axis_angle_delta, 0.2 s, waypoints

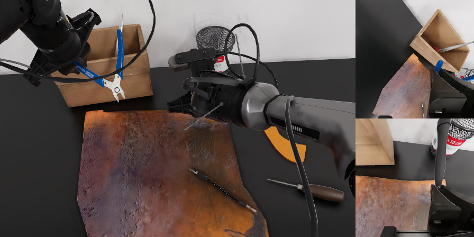R 483 -31 56, 62 -2 -79, 10 -99 10, 11. L 471 198 185, 44 1 -90, 66 -68 32, 11. Camera 40 30 575, 61 -1 -79, -4 -100 -2

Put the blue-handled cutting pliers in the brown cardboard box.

right position: -6.5 -2.2 -0.8; rotation: -0.21 0.92 0.34 16.9; gripper: 0.0
left position: 4.6 1.8 5.7; rotation: 0.76 -0.43 -0.49 21.7; gripper: 0.0
